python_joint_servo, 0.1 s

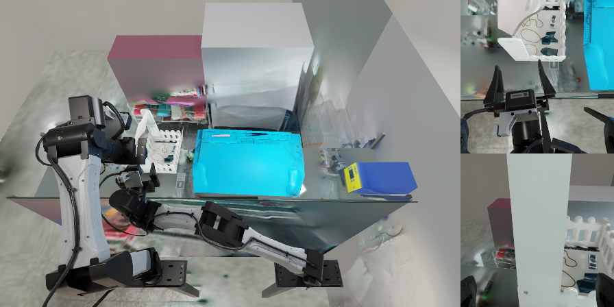R joints 73 160 129 20 66 9, 334 326 100, 99 11 -8, 11 -99 2, 87. L joints 12 76 98 -85 5 11, 269 289 303, 47 0 -88, -2 -100 -1, 98. Camera -104 0 886, 54 0 -84, 0 -100 0
right.servo_j([1.280, 2.797, 2.251, 0.346, 1.160, 0.159])
right.gripper.move(0.087)
left.servo_j([0.205, 1.330, 1.712, -1.477, 0.094, 0.200])
left.gripper.move(0.098)

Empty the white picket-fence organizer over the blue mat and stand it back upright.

right.servo_j([1.237, 2.845, 2.339, 0.321, 1.103, 0.140])
right.gripper.move(0.086)
